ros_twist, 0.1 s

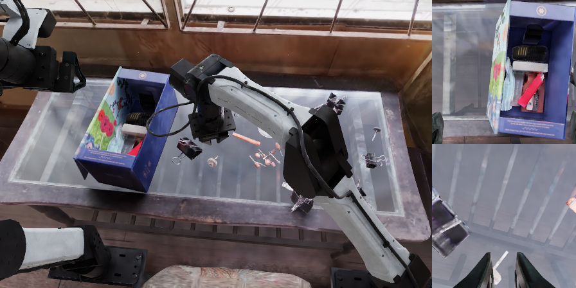R 318 79 54, 2 2 -100, 32 -95 -1, 20. L 270 353 318, 48 -1 -88, -1 -100 0, 98. Camera -77 1 728, 49 9 -87, 10 -99 -5

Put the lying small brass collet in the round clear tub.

right_twist: {linear: {x: 0.101, y: 0.012, z: 0.028}, angular: {x: 0.22, y: -0.29, z: 0.26}}
right_gripper: {position: 0.020}
left_twist: {linear: {x: 0.000, y: 0.000, z: 0.000}, angular: {x: 0.00, y: 0.00, z: 0.00}}
left_gripper: {position: 0.098}
